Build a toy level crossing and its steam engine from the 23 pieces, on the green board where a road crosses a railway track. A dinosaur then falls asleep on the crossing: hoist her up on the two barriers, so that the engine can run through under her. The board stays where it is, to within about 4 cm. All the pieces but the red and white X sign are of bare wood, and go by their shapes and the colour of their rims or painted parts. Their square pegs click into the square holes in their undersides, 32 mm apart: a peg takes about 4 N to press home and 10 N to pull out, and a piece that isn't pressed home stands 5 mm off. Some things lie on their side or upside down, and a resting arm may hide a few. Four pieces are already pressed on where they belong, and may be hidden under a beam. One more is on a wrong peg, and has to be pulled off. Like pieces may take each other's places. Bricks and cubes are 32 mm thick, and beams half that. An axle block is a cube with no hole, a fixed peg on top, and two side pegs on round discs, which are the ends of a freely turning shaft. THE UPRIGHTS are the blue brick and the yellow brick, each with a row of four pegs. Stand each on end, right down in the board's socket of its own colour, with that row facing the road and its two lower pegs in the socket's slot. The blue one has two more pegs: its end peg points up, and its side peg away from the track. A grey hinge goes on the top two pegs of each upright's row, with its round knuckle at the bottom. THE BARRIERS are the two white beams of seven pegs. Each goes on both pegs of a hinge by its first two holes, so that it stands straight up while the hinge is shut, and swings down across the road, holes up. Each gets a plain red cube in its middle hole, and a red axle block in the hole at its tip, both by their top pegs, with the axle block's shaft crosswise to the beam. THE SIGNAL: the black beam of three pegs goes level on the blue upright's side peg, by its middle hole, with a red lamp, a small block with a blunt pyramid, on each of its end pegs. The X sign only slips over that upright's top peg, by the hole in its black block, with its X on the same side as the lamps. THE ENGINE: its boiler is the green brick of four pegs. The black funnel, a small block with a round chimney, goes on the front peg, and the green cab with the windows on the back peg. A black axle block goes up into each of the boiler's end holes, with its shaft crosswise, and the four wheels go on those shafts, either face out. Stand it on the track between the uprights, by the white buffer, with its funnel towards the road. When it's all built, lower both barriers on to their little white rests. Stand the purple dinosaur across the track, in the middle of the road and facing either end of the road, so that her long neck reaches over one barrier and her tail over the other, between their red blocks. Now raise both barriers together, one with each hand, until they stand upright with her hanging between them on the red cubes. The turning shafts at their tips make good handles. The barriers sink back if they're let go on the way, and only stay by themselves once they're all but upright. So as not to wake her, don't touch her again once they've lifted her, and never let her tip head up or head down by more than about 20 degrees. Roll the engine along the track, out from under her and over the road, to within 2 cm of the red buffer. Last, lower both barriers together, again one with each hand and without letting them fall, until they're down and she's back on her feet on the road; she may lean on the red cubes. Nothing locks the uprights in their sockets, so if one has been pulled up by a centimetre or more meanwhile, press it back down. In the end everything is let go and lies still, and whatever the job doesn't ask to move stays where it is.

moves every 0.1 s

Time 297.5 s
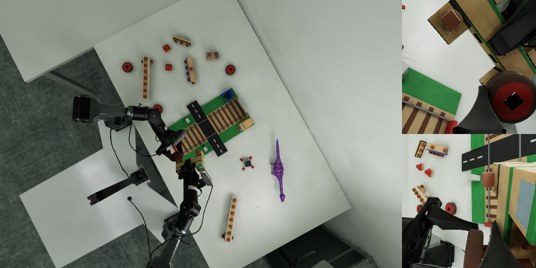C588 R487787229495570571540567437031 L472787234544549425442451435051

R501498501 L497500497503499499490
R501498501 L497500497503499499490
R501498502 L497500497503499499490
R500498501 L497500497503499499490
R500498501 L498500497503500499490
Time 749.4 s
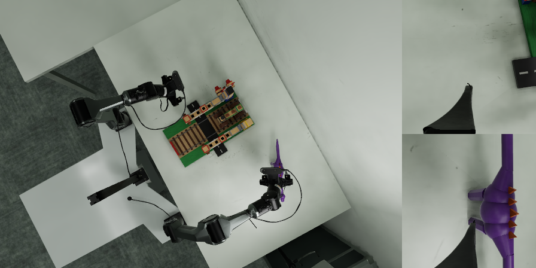C588 R591807216536585538590458508074 L473800312546586521541501409077

hold
R501506503 L492494496
R503510506 L485488493499500501500
R505515508 L472490487
R506518509 L462495483
R506513508 L465500484
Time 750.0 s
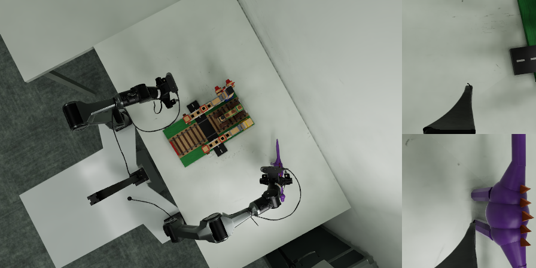C588 R592813216536586537591459507074 L465798309546586521541500409077

R506510510 L470505487
R507509511 L474507488
R507509512 L482505492
R506509511 L490501495
R505507510 L496497498
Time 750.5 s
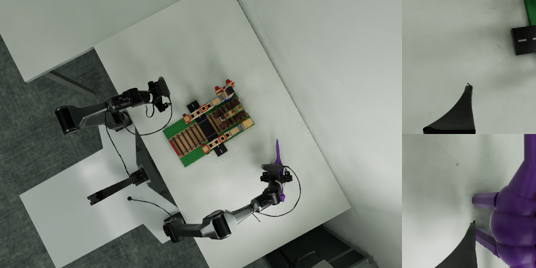C588 R594819218536586537591459507074 L457801306545587520541500409077

R504505509 L498497499
R503501508 L498497499
R502498507 L498497499
R501495506 L498498499
R501495506 L498499499
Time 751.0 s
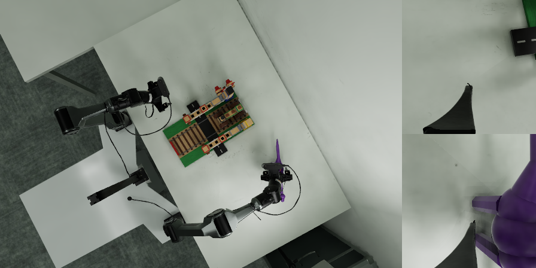C588 R595821219536586537591459507074 L457800305546586521541500409077

R500496505501499500460
R500496505501499500460
R499497504500499500460
R498499503500499501460
R498498502500499500460
